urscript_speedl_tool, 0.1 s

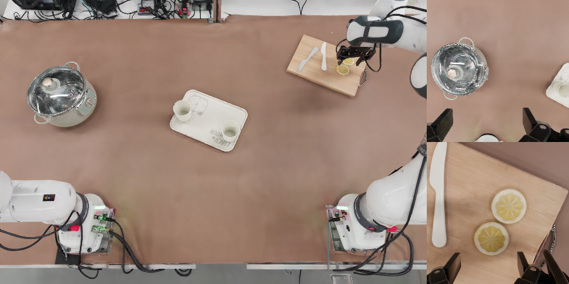R 606 970 736, 3 100 -2, 100 -3 -6, 73. L -492 535 613, -4 100 -5, 100 4 9, 85. Camera 1048, -1 94 35, 100 1 0

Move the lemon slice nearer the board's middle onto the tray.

speedl(in_tool([0.000, -0.002, 0.010, 0.00, 0.01, 0.04]), a=5) # right
rq_move(33) # right
speedl(in_tool([0.000, 0.000, 0.000, 0.00, 0.00, 0.00]), a=5) # left
rq_move(0) # left
